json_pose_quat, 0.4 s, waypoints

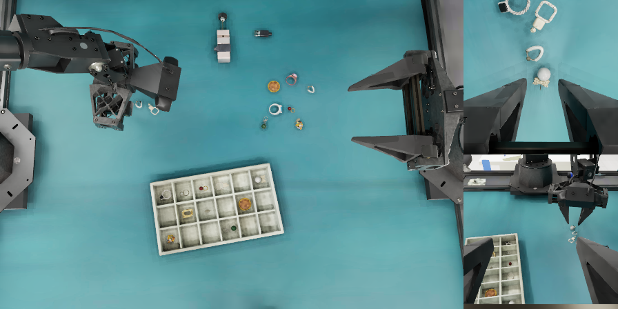R 4 -181 273, 1 100 -9, 100 -1 0, 64. L 111 191 37, 0 1 -100, -99 16 0, 25. Camera -152 -8 794, 20 0 -98, -2 -100 0
{"right": {"position": [0.004, -0.181, 0.273], "rotation": [0.475, -0.525, -0.519, -0.479], "gripper": 0.064}, "left": {"position": [0.111, 0.191, 0.037], "rotation": [0.004, -0.647, 0.762, 0.004], "gripper": 0.025}}

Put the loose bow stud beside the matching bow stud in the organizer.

{"right": {"rotation": [0.475, -0.524, -0.519, -0.480]}, "left": {"position": [0.109, 0.193, 0.012], "rotation": [0.005, -0.647, 0.763, 0.008]}}
